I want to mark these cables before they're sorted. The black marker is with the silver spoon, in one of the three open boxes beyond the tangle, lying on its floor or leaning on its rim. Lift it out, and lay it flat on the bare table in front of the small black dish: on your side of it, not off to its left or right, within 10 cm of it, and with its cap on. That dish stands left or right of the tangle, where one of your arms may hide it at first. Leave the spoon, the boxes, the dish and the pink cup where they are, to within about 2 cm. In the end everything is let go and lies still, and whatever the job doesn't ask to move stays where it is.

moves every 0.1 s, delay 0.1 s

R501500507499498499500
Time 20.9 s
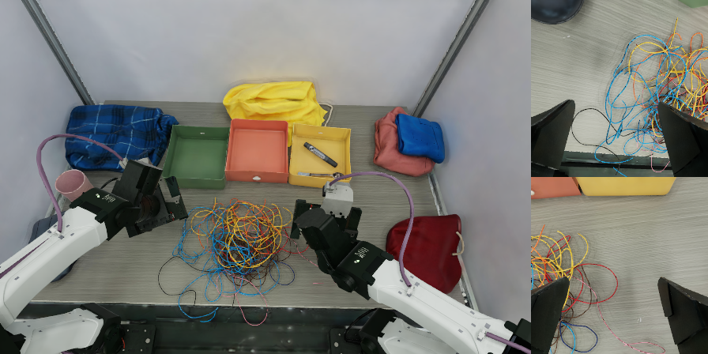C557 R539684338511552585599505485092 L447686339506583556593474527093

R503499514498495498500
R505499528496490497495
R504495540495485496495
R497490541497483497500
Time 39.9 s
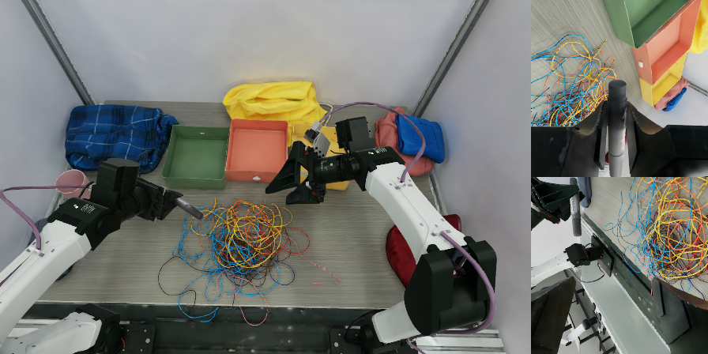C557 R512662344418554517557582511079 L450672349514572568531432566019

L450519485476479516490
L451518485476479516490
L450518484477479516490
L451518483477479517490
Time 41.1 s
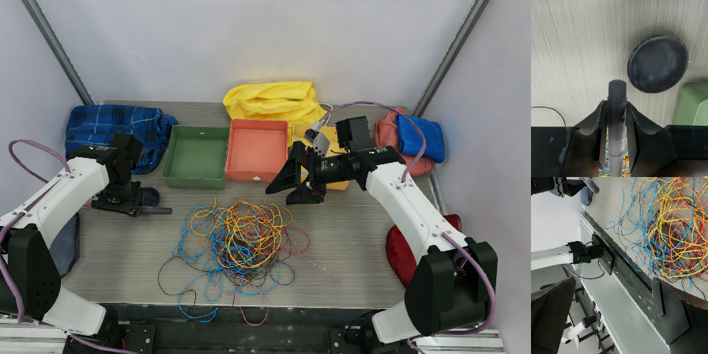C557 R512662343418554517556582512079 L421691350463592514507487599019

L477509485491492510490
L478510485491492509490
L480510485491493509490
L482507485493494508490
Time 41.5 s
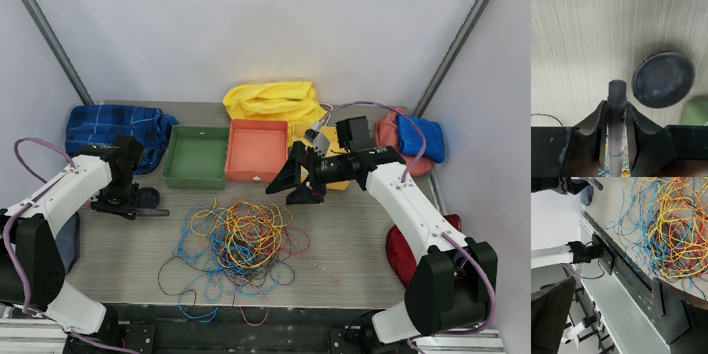C557 R512662343418554517556582512079 L418694350459591509503492600019

L483507485494495507490
L483508485494495507490
L483510485494495507490
L484510484494496507490
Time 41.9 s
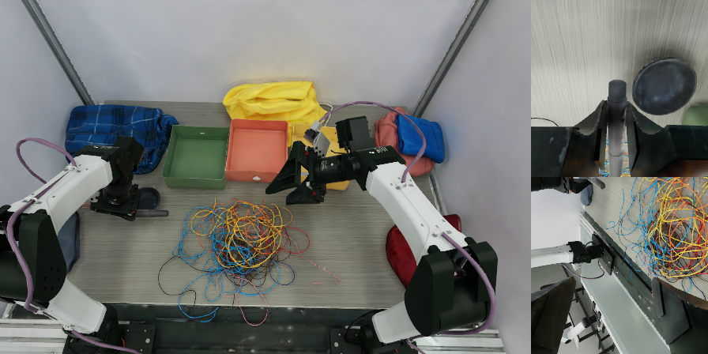C557 R512662343418554517556582512079 L417696350458591508502492600019

L486507485494496506490
L486505485494496506490
L486503485494496506490
L487503485494496506490
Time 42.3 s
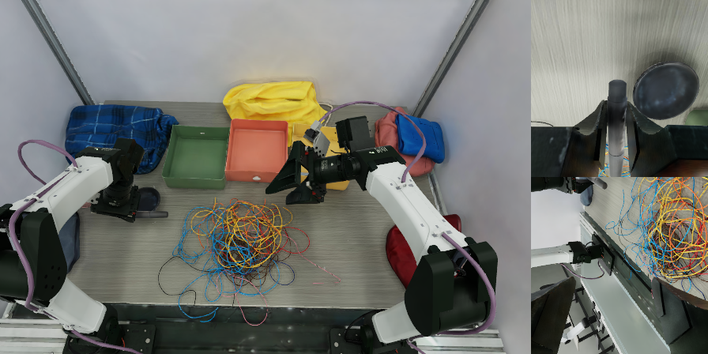C557 R512662343418554517556582512079 L417697350458590507501492600019

L487503485494497506490
L488503485494497506490
L491502486494498504490
L495501490496499503490
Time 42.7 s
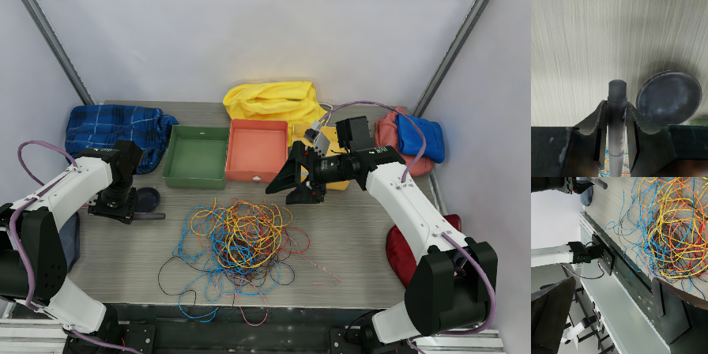C557 R512662343418554517556582512079 L414698348455589504499495600019

L498499494
L500500497
hold
L502499501
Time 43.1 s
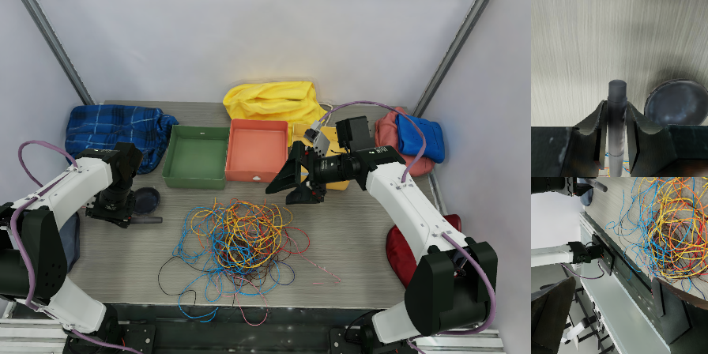C557 R512662343418554517556582512079 L413698346452588501498498600019

L502499502
L502499502
L502499502
L502499502
L502499502
L502499502
L502499502
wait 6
L499503502
L497506502
L494516503
L493525503
L493525501
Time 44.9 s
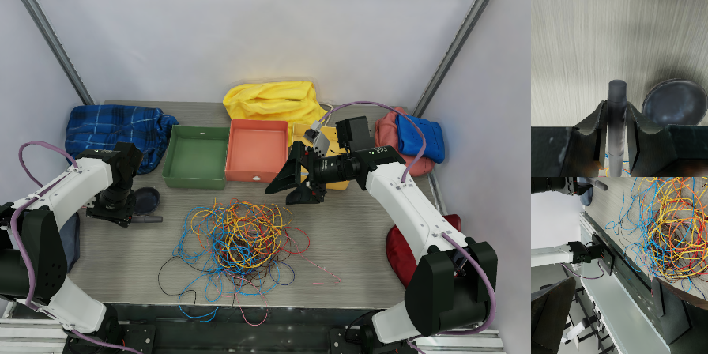C557 R512662343418554517556582512079 L413699347452588502498496600019

L493526501
L495524502
L495524501
L495521499
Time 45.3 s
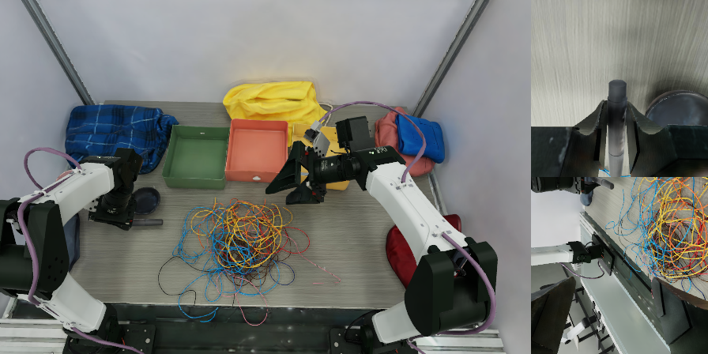C557 R512662343418554517556582512079 L411705347452588502498496600019

L496519500
L496516500
L497517499
L496517497
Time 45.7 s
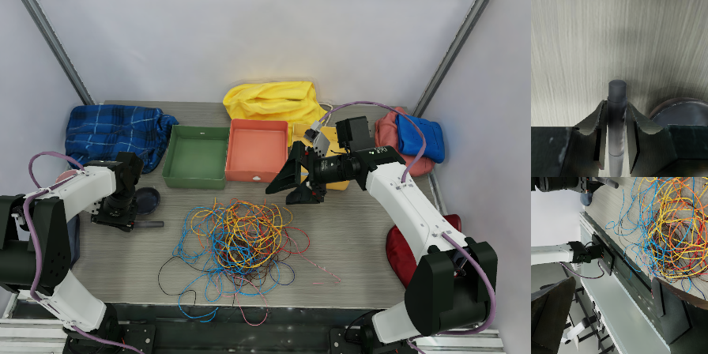C557 R512662343418554517556582512079 L411709348452588503498496600019

L497514497
L497513497
L497512497
L497511496498500499517
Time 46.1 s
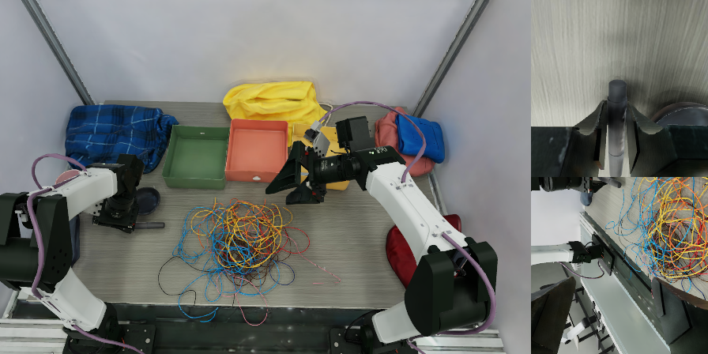C557 R512662343418554517556582512079 L411711348452588503498495600019

L497510495497500499517
L497508495497500500516
L498508495
L498507495
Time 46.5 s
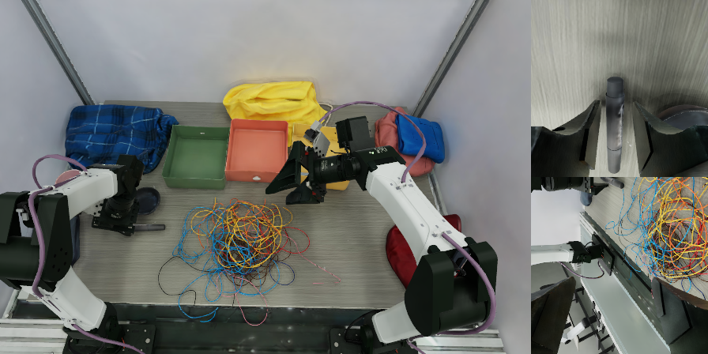C557 R512662343418554517556582512079 L411712348452588503497495600035

L498506496
L498506496
L498504496
L499503497
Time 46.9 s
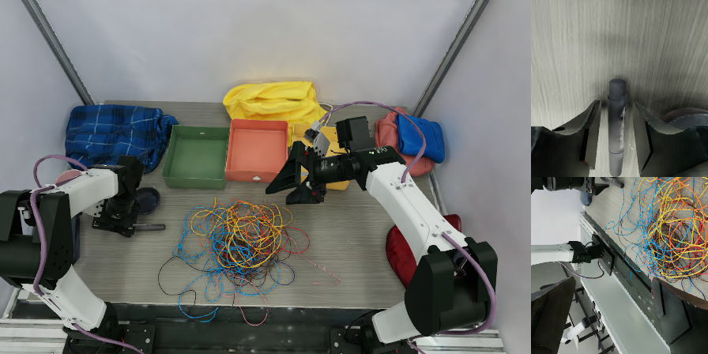C557 R512662343418554517556582512079 L411713348452588502497497600035

L499503497
L499503497
L499503497
L499503497
L499503497
L499503497
L499500497
L499498497
L499488497
L499479496
L499463495499500499508
L500448497501500499508
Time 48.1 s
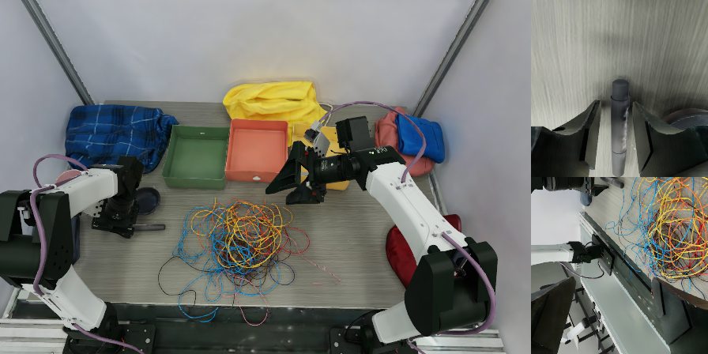C557 R512662343418554517556582512079 L410713347452588500498499600036

L500437499502500499536
L501435495502501499531
L502448490499501500524
L502460487
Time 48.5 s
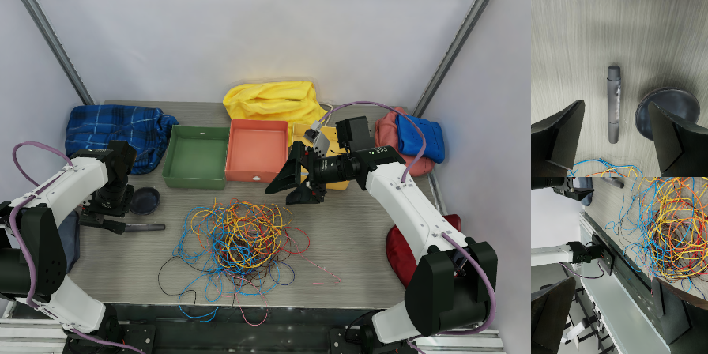C557 R512662343418554517556582512079 L410697349453588503498495600072

L502474488497500500500
L502483492
L502486496
L502487499
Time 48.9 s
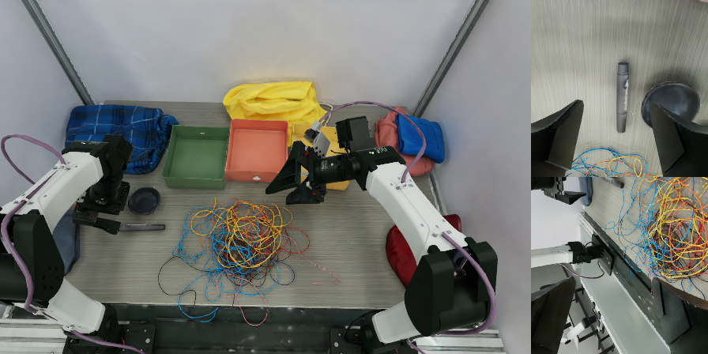C557 R512662343418554517556582512079 L410692346452588500498499600075

L502488501
L502488502
L502489502
L502492500
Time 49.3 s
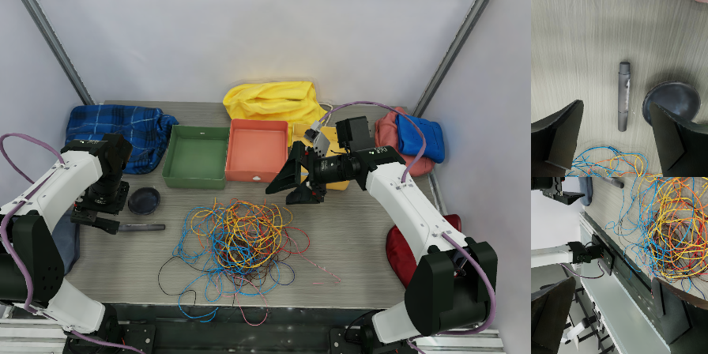C557 R512662343418554517556582512079 L410691346452588500498499600075

L501496500
L501499499
hold
hold
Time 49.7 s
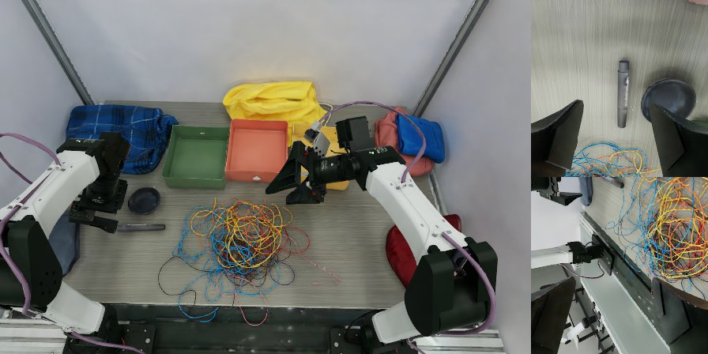C557 R512662343418554517556582512079 L410689346453588501498498600075

hold
hold
hold
hold
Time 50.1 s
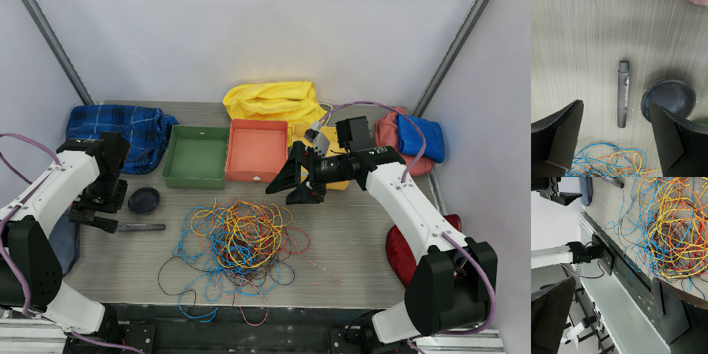C557 R512662343418554517556582512079 L410689346452588501497498600075

hold
hold
hold
hold
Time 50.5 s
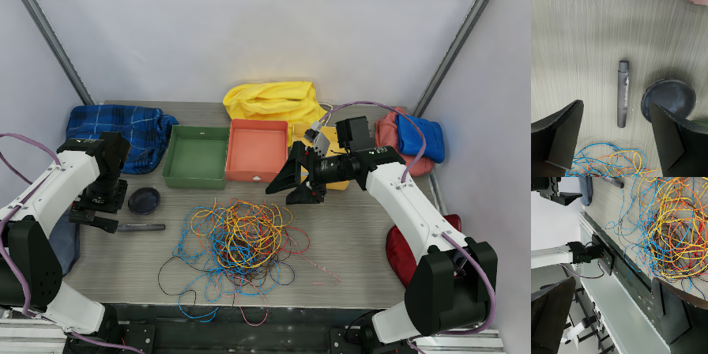C557 R512662343418554517556582512079 L410689346452588501497498600075

hold
hold
hold
hold
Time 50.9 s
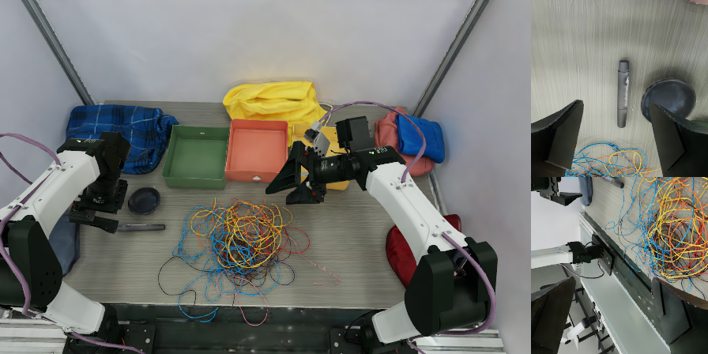C557 R512662343418554517556582512079 L410689346452588501497498600075

hold
hold
hold
hold
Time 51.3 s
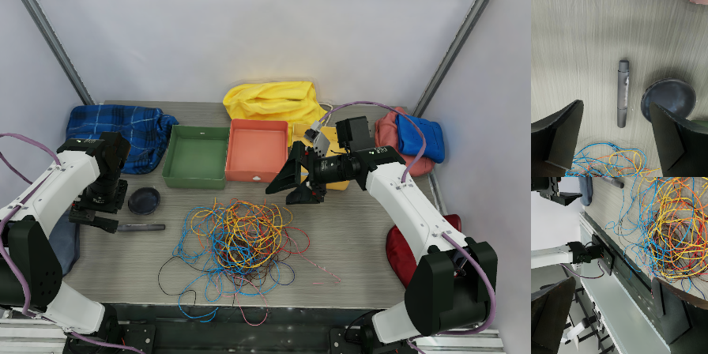C557 R512662343418554517556582512079 L410689346452588501497498600075

done
